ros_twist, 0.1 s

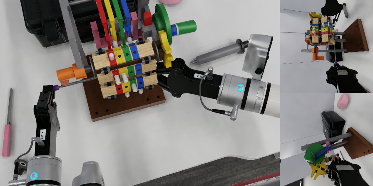R 374 -26 157, 54 82 -16, -28 0 -96, 10. L 390 170 146, 97 -20 -17, -17 0 -98, 9. Camera 110 69 822, 32 -9 -94, -27 -96 0

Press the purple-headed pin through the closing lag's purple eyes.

right_twist: {linear: {x: 0.003, y: -0.001, z: 0.006}, angular: {x: 0.00, y: 0.00, z: 0.00}}
right_gripper: {position: 0.000}
left_twist: {linear: {x: 0.006, y: -0.002, z: 0.008}, angular: {x: 0.00, y: 0.00, z: 0.00}}
left_gripper: {position: 0.000}
